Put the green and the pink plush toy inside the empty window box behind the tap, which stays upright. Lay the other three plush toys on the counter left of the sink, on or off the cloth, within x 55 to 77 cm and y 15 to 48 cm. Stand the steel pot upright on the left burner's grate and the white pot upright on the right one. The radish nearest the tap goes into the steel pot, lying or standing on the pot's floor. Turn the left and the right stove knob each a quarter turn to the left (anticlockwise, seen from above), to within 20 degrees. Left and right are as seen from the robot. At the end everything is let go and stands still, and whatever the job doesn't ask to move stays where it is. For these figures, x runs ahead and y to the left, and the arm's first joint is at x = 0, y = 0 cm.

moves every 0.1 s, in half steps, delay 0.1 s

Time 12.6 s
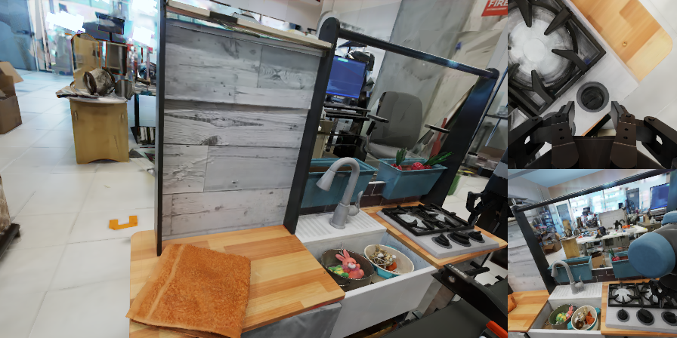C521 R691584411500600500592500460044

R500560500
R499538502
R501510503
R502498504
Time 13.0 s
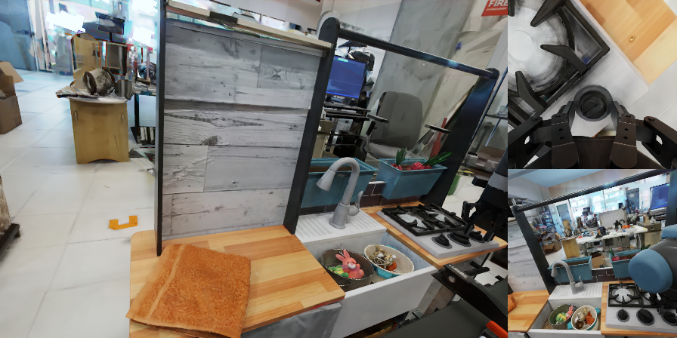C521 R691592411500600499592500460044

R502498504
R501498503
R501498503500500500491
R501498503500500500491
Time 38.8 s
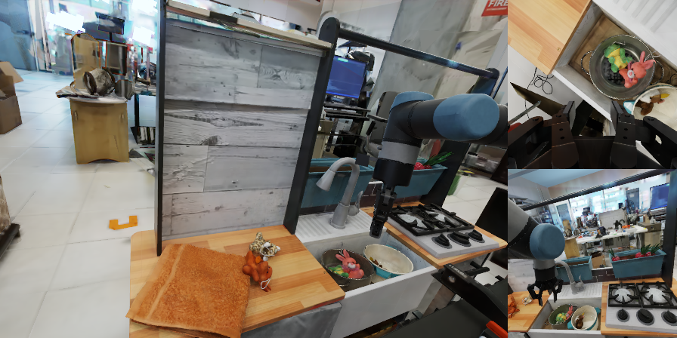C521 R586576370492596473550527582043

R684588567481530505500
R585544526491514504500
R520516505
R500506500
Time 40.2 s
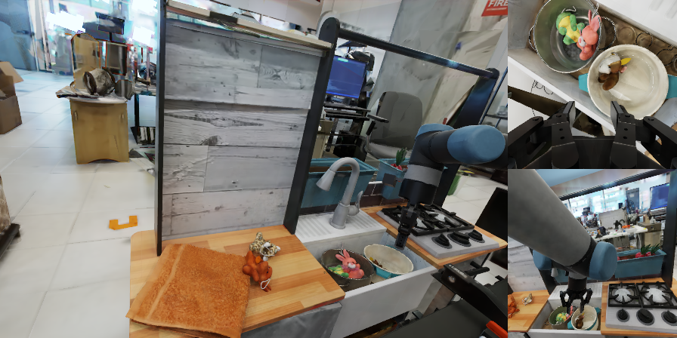C521 R609594380486593467560535572043

R490672517
R494594506
R496526502
R496502495
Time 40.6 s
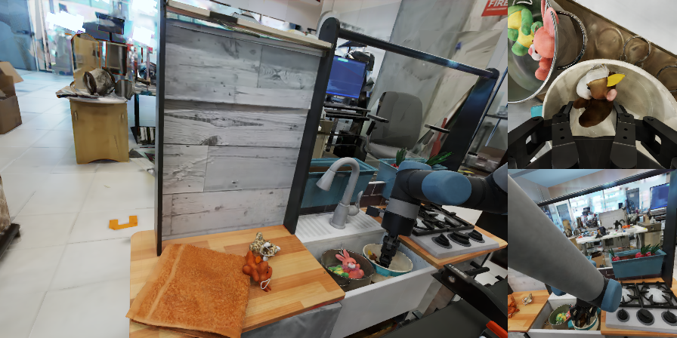C521 R608614382486593467560535572043

R494504494
R491504495
R493504496
R493504496
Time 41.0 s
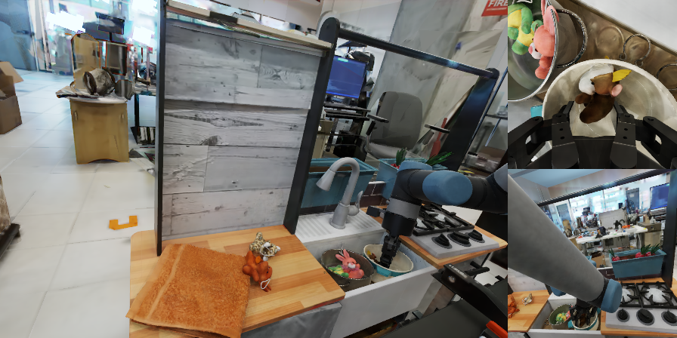C521 R609614382486593466560535572043

R492504498
R490504497
R489504498
R490504497
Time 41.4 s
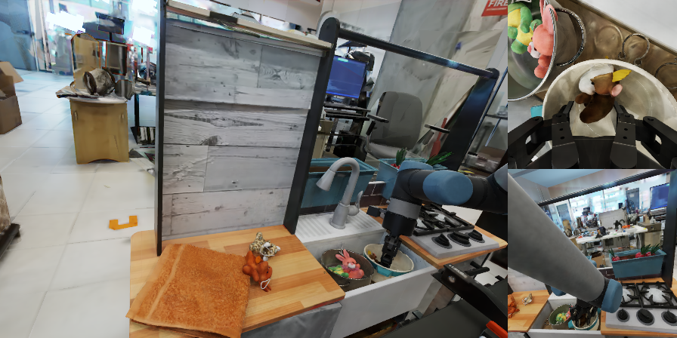C521 R609614382486593467560535572043

R488504497
R490504497
R488504497
R490504497
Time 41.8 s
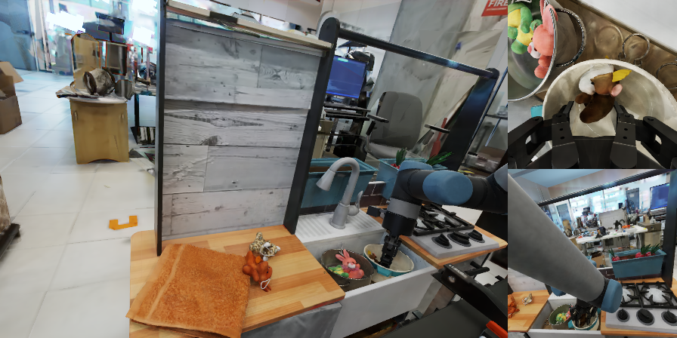C521 R609614382486593467560535572043

R490504497
R490504497
R488504497
R490504497
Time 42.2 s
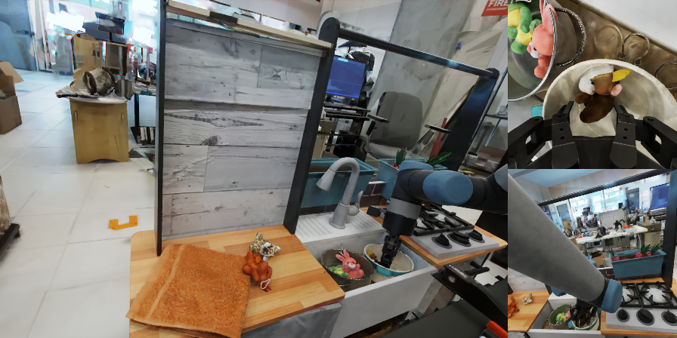C521 R609614382486593467560535572043

R488504497
R495502497
R495502497
R495502497
R496502495
R498502496
R498502496
R498502496
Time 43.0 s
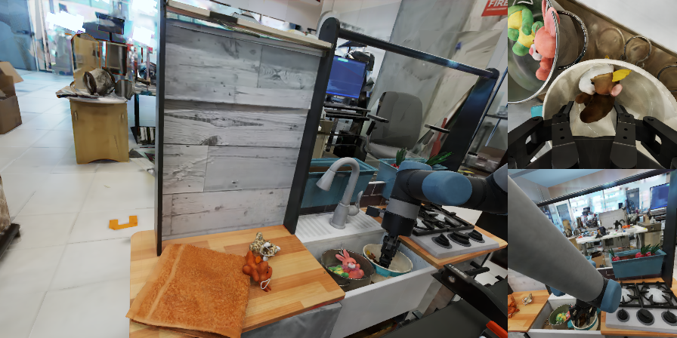C521 R608614382486593467560535572043

hold
R498502499503500499500
R499502502507502497500
R498502503509502496500
R499500506509502496500
R499498509509502496500
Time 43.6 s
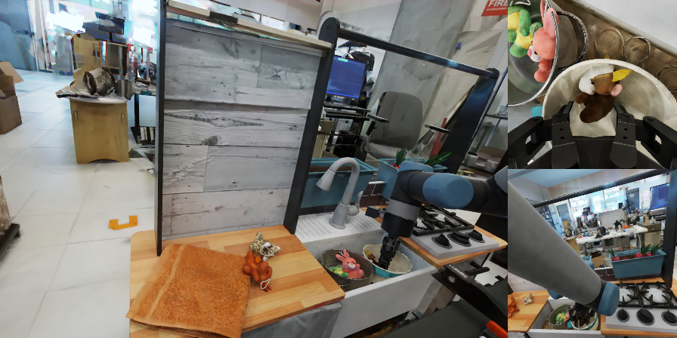C521 R607615382487595471561531573043

R500498507508502495500
R500498507509502496500
R501498510509502496500
R500496512512502496500
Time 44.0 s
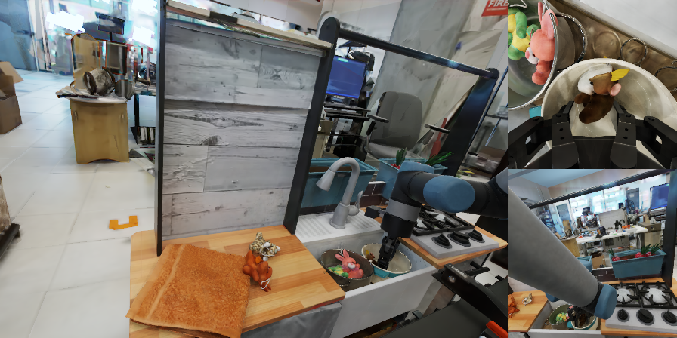C521 R607615383488596476563526573043

R500496512510502495500
R500496512512502496500
R501496510507502497500
R501496505
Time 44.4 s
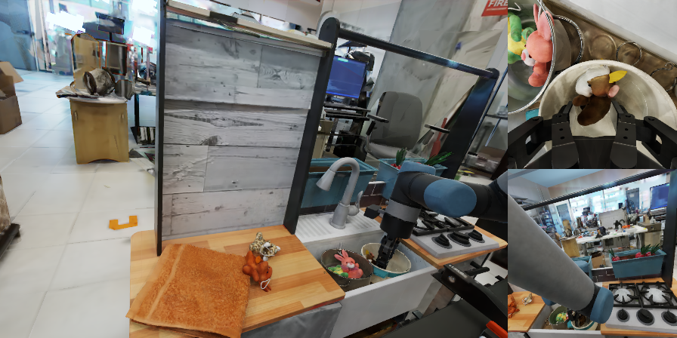C521 R607615384490598481564521574043

R501496505
R502496504
R501496505
R501496503
R501496503
R501496503
R501496503
R501496503
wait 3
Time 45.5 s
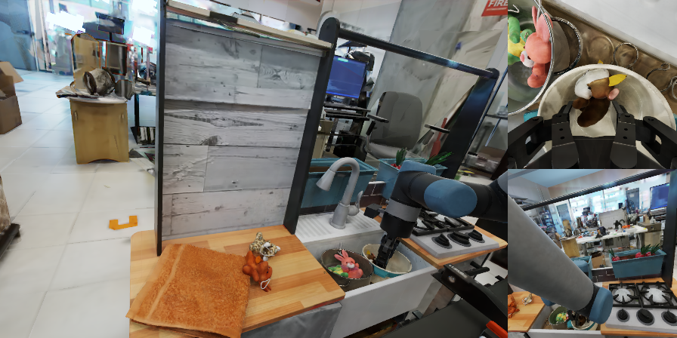C521 R607614384491598481564520574043

hold
R500500500500500500460
R500500500500500500460
R500500500500500500460
R500500500500500500473
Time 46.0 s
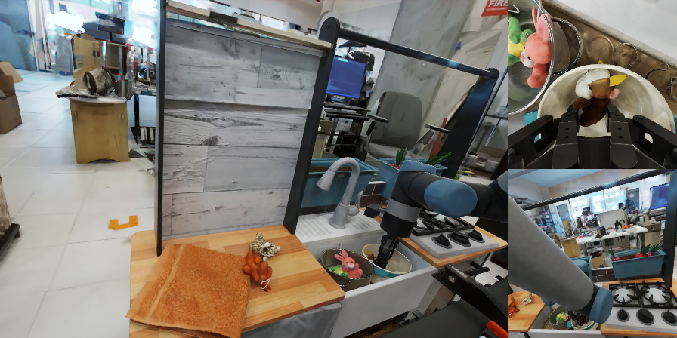C521 R607614384491598481564520574024

R500500500500500500476
R500500500500500500476
R500500500500500500476
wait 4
R502476501
R503452502
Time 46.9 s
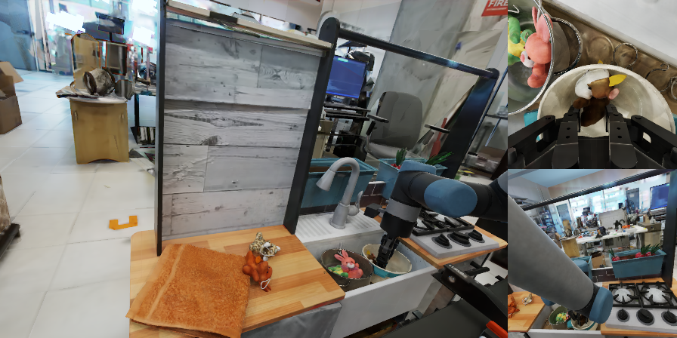C521 R607614384491598481564520574024

R505416503
R505398503
R499384495500494500490
R492386486502488501490
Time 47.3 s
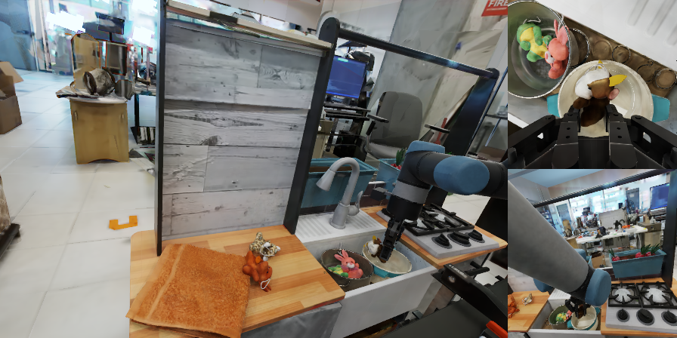C521 R608596385491598482564520574024

R476394469503476502490
R467400459506468501490
R467426461504470500490
R476446469503478499490
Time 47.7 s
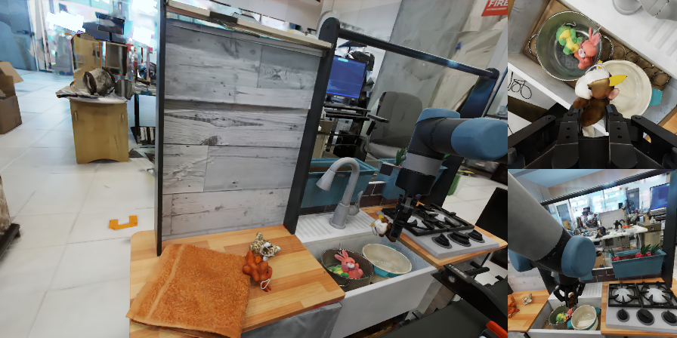C521 R603577380493598484550517585024

R489476484500488500490
R495490490
R499502495
R499504495
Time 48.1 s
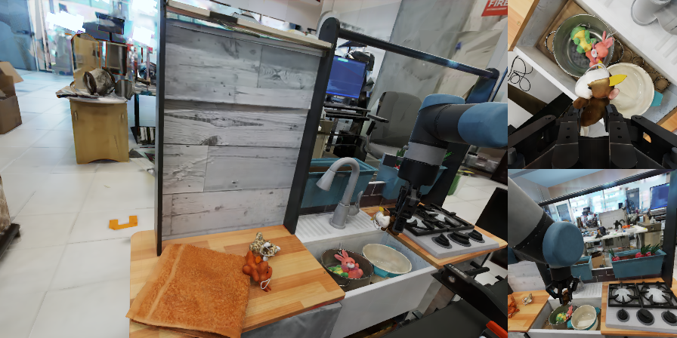C521 R601574378494599484546517587024

R499504495
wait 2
R481506496500492500490
R434520490504470500490
R370536480511440502490
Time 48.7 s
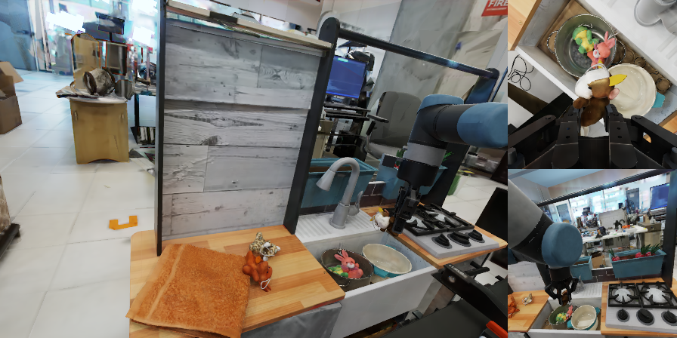C521 R598575377495599484540516590024

R315552462517414503490
R285560442519398504490
R278562422517394503490
R297558410515400502490
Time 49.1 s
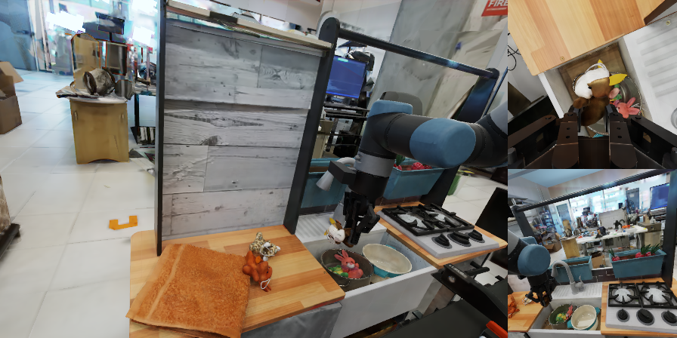C521 R561584368499600493482506598024

R336548415513418501490
R395532441511446502490
R453518474504476500490
R490508494
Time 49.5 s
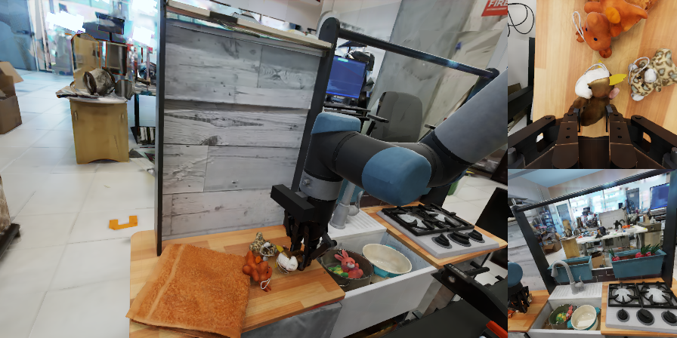C521 R538590356500600500445500584024

R500506500
R500506500
R500504500
R500504500
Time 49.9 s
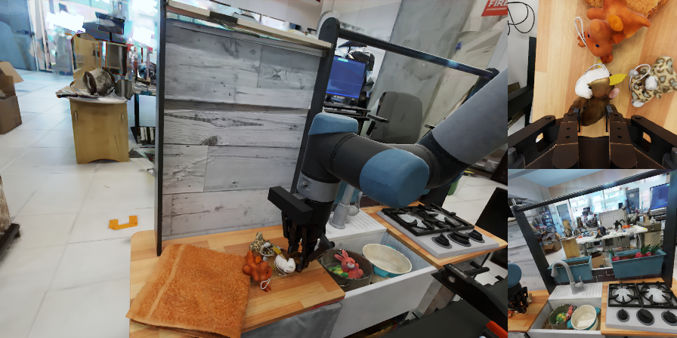C521 R538591356500600500445500584024

hold
hold
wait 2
R499500502500500500518
R499500502500500500518
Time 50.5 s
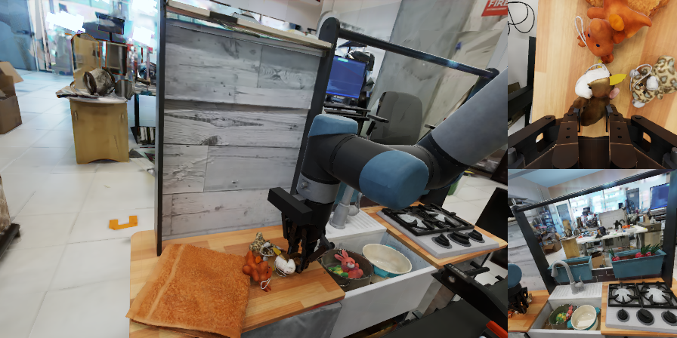C521 R538591356500600500445500584024

R500500500500500500518
R501500498500500500512
R501480498
R500460500
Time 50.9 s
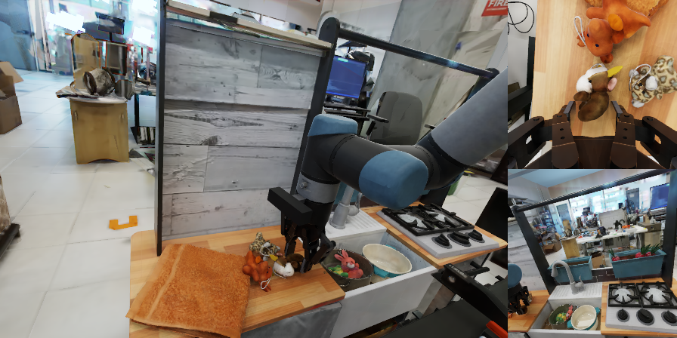C521 R538590356500600500445500584042

R511436502496494500479
R520426502491488499479
R536422503486478501480
R541426506483474501495
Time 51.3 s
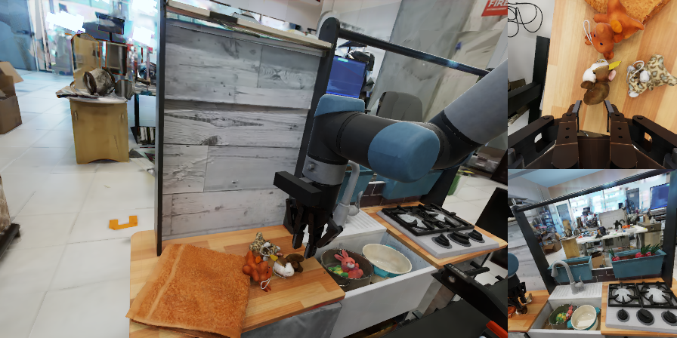C521 R541579356501600495440505580021

R538438507484476500500
R528450508488482500500
R516470505495490501500
R509482505
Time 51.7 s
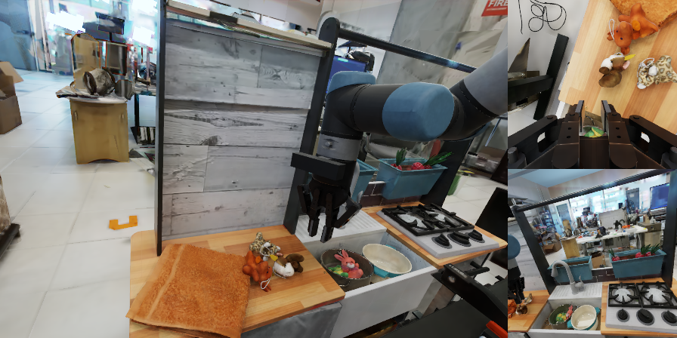C521 R547571356502599486430511570021

R502490504
R502490504
R502490504
R501494503
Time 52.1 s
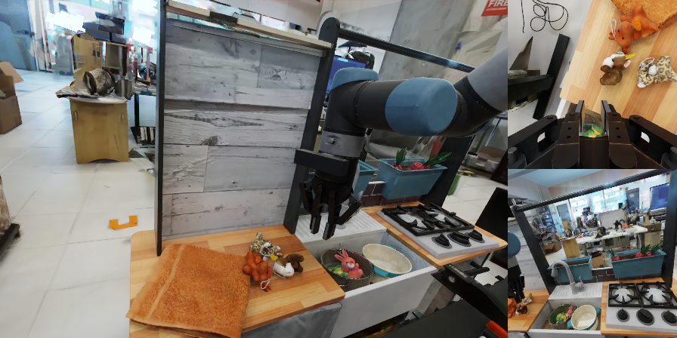C521 R547570356502599487430511570021

hold
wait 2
R519508511498498499500
R567530536497494498500
R630560563492486498500
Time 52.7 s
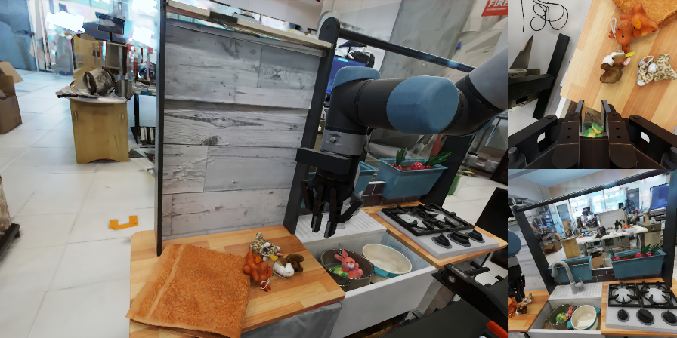C521 R551571359502599486429511569021

R679584576488482497500
R695592569487480499500
R675582547488484500500
R621560524490488501500
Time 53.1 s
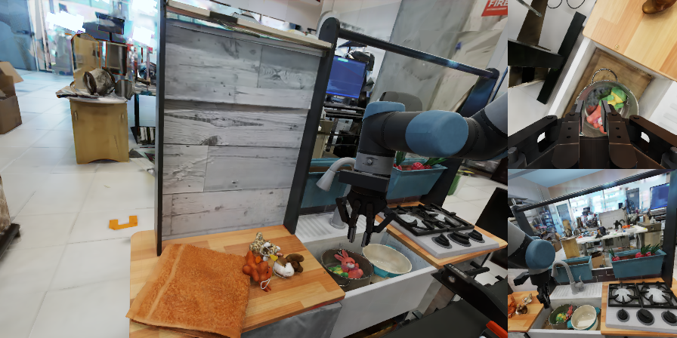C521 R584585371505598479421516560021

R557532511495496501500
R515514502
R501508498
R499508497
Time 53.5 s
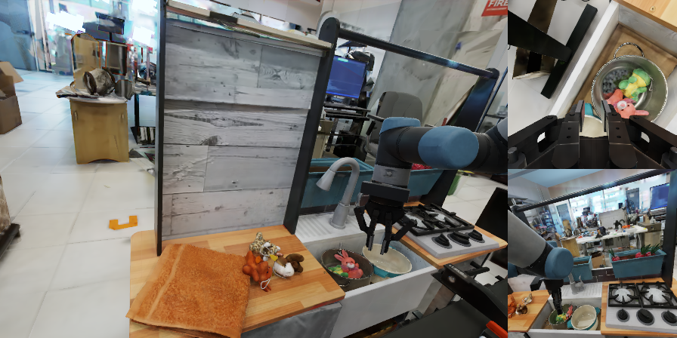C521 R591588373504597477420517558021

R499508497
R499508497
R501506498
R501504498
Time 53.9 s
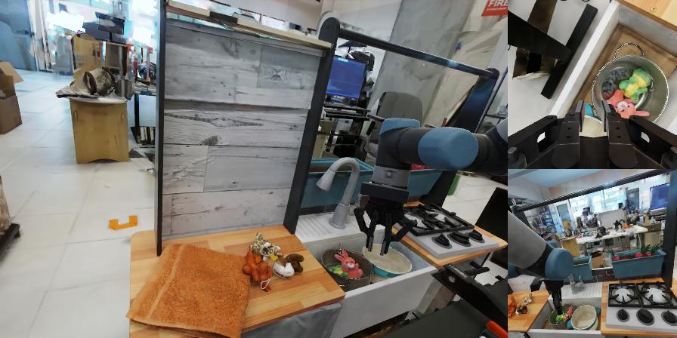C521 R591589373504597477420517558021

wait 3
R501538494
R505606480
R509634470
R506588478
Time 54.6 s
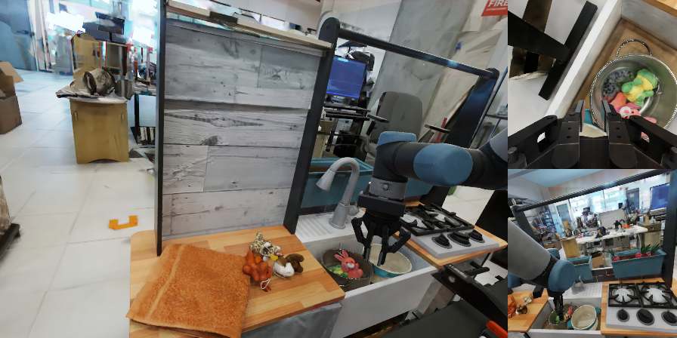C521 R591604370504597477420517558021

R504526493
hold
hold
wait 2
R501498498501500498479
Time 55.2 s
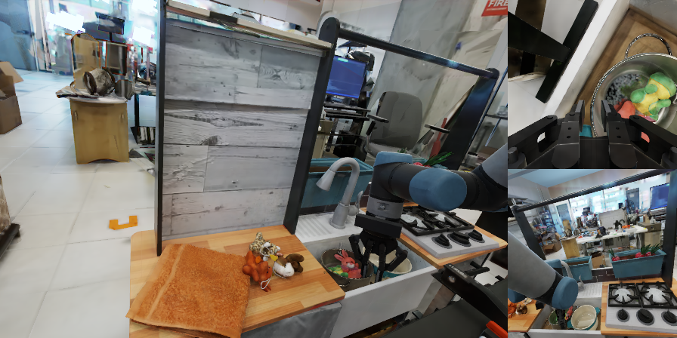C521 R592607369504597477420517558021

R500498500501500498479
R500498500500500500479
R498496503500500500493
R500490500500500500493
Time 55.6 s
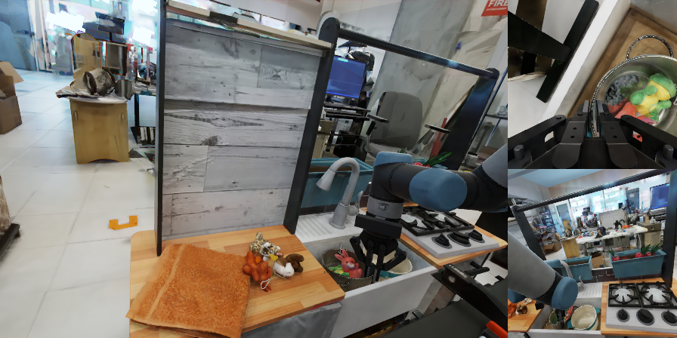C521 R592607369505597477420518558007

R498482499500502500493
R495474492
R489470487
R492446490
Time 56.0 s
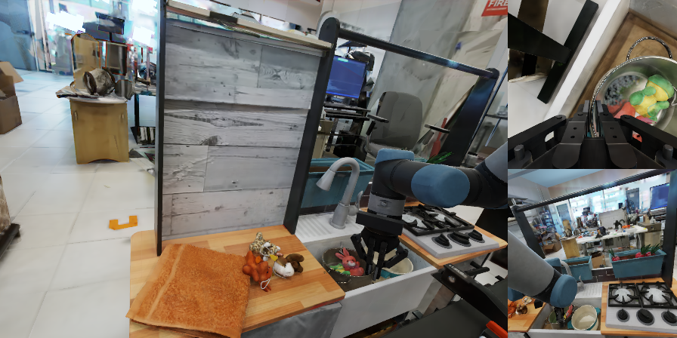C521 R592604368505597477421518559007

R493422496
R498398499
R501390498
R510396492503510499494
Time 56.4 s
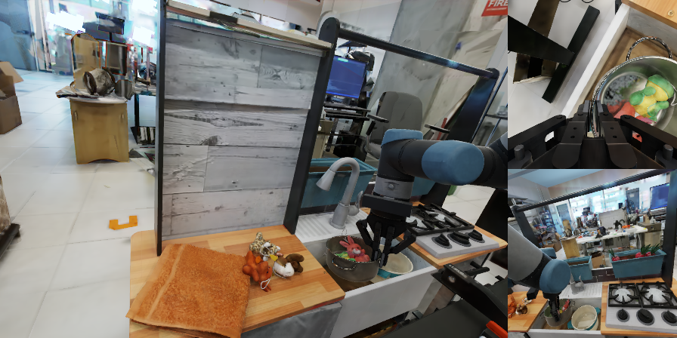C521 R591589367505597477421518559007

R517408487505522499494
R529420480508534498494
R534424479509538501494
R533436480507536500494
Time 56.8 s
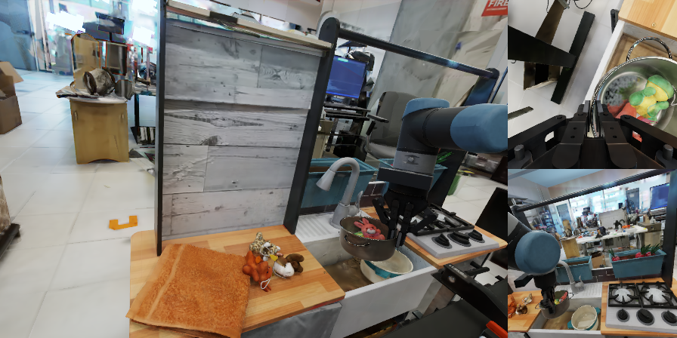C521 R596573364502598480432516572007

R528446484507530500494
R514468492505516499494
R507484497503506499494
R499496502
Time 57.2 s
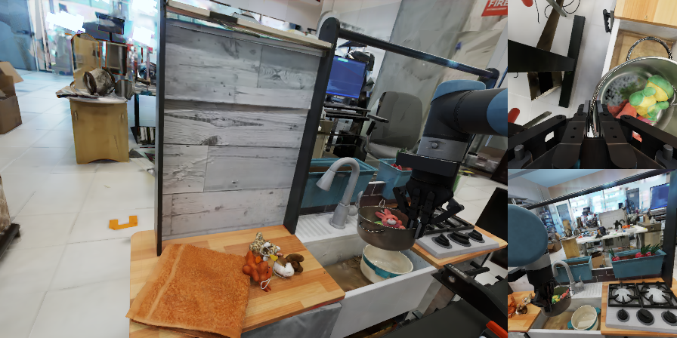C521 R599567362499598482442514580007

R499496502
hold
hold
R501498505502504501494
R507498519503514499494
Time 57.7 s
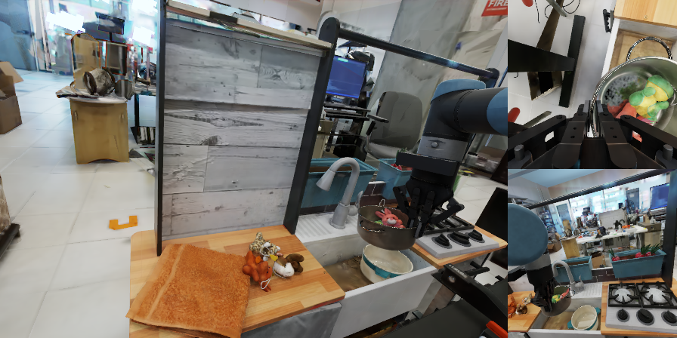C521 R599567362499598482443514581007

R519500537504528500494
R530502558505542499494
R541504572507554500494
R550506584508564498494
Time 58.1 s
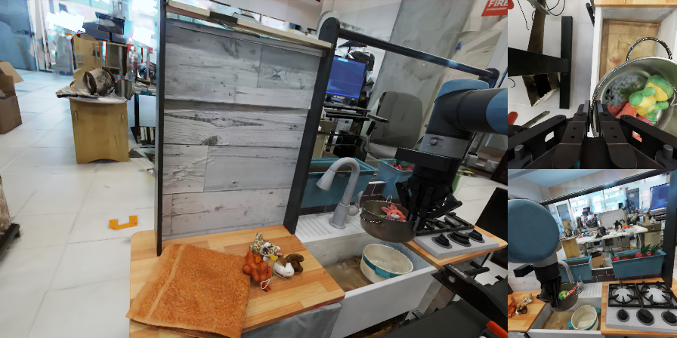C521 R604567371496599486463512592007

R562506591510572499494
R570506596509576501494
R576506595508578502494
R578508592508578502494
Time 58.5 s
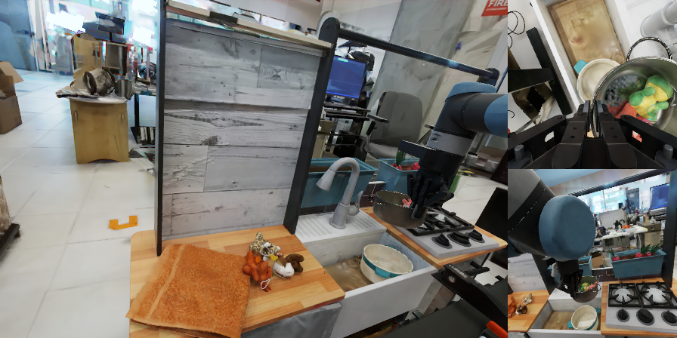C521 R616567387491599495509506599007

R578508587508576502494
R578506580507570504494
R572506570504560505494
R563506554504550505494
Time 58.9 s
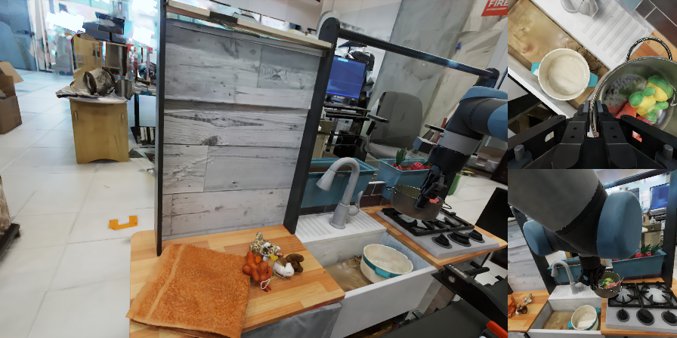C521 R630567402489599503552503586007

R548506541502538504494
R531506526502526504494
R516506512502512501494
R505506503
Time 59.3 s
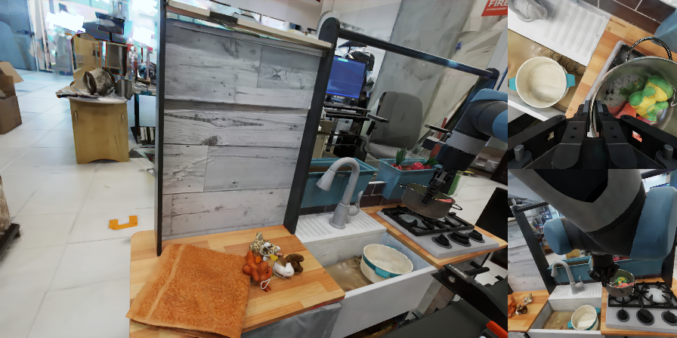C521 R636567407488599507566503575007

R502504501
R500504500
R500504500
R500504500
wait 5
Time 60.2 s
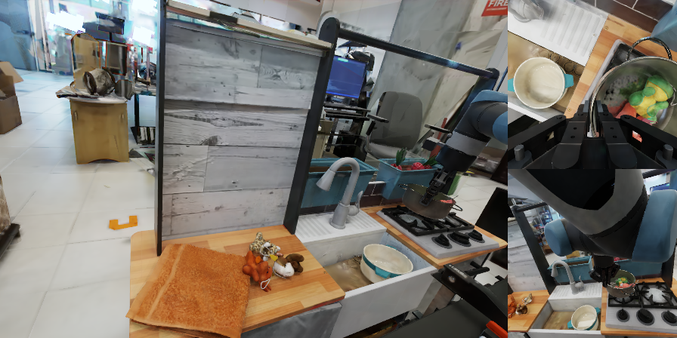C521 R636568407488599507567502575007

R501512505
R505536515
R506546518
R504530512
R502508504
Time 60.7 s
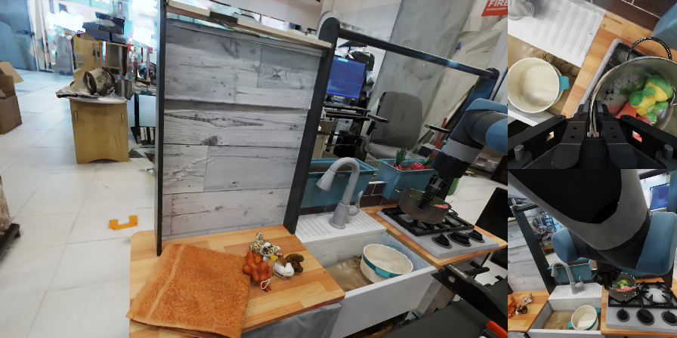C521 R637574410488599507567502575007

hold
hold
hold
R500498500500500500515
R500498500500500500515
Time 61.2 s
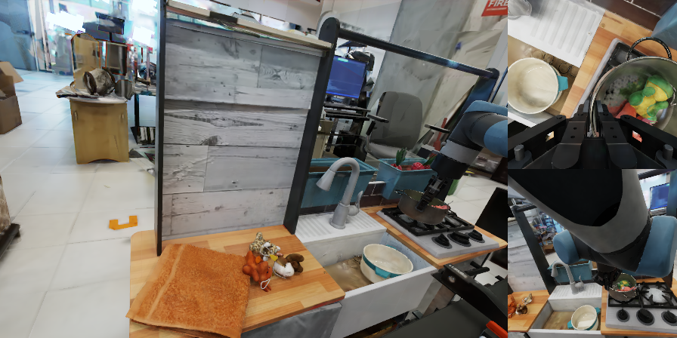C521 R637574410488599507567502575007

R500498500500500500515
R500498500500500500505
R503480499
R505460499
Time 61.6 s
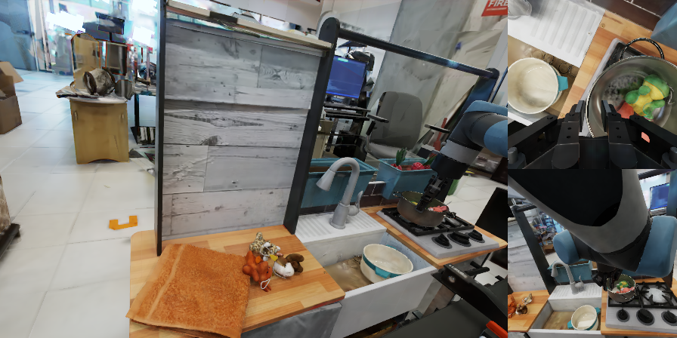C521 R637573410488599507567502575021

R510448499496496500519
R514452499492492498519
R520464505492492498519
R524474510493494496506
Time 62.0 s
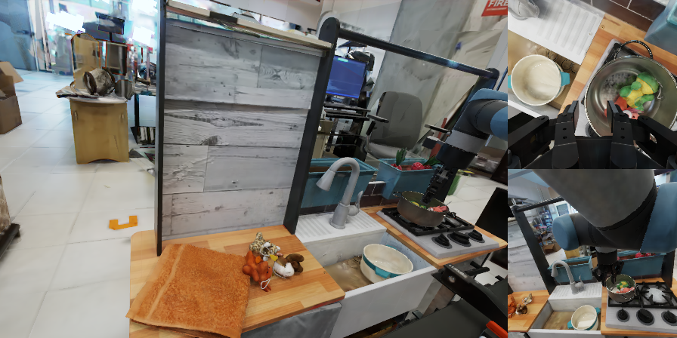C521 R639566410489599503564504577040

R527480514495494497500
R527484514495494497500
R525488513494494499500
R520494510494496499500
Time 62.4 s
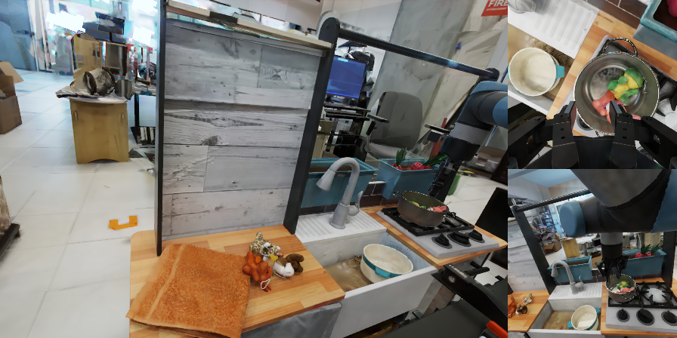C521 R644562413491600501561505579040

R519496507494494499500
R519496507492494498500
R519496507492494498500
R517496506492496498500
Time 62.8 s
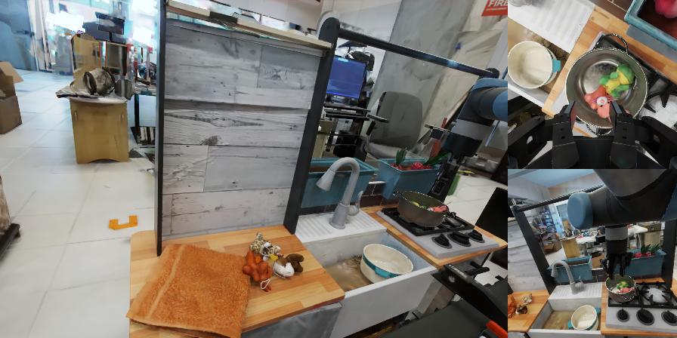C521 R648560415492600497558507581040

R517498503494496499500
R514498504494496499500
R512500503496496500500
R511500502496496500500
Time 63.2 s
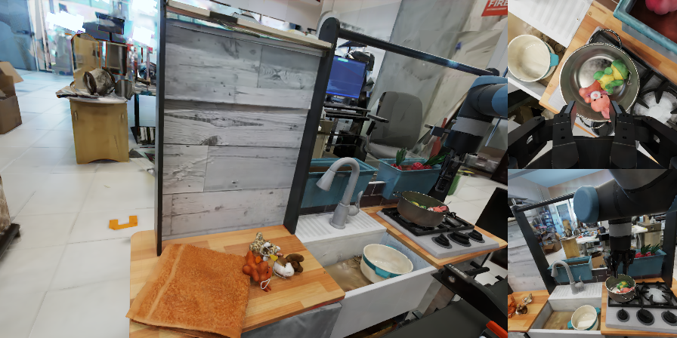C521 R650558417494600494557509582040

R511502502496496500500
R511502502494496499500
R509502501
R507502500
